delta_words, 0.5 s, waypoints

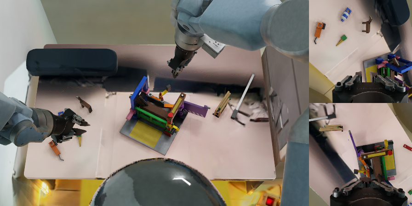R 60 996 566, -14 99 -1, -62 -10 -78, 0. L -196 1041 423, 41 86 30, 52 -48 71, 21. Camera 1215, 0 90 43, 100 0 0

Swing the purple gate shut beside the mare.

R right 60 down 30 near 20 tipaway 5 ccw 4 tipright 4 L right 0 tipaway 0 open 1
